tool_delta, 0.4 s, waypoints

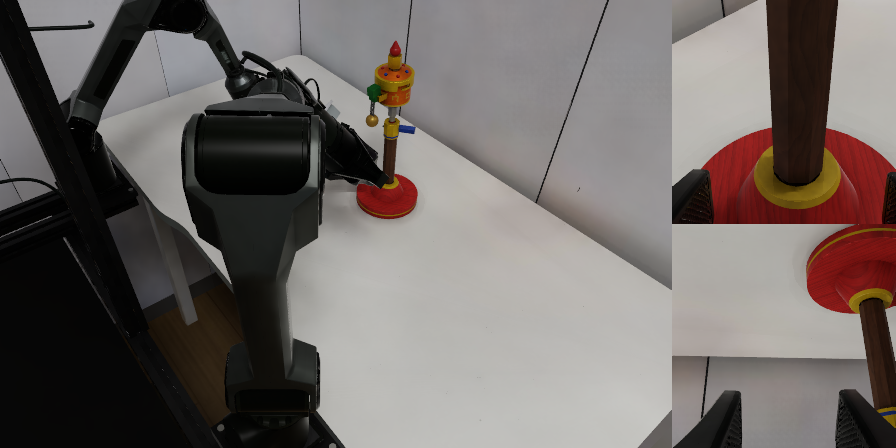R 40 500 637, 47 78 41, -65 -1 76, 33. L 61 627 819, 92 28 -28, -29 1 -96, 59. Camera 702, 0 69 72, 100 0 0

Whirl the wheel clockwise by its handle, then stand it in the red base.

R500500500500500500501 L505502501499502501501
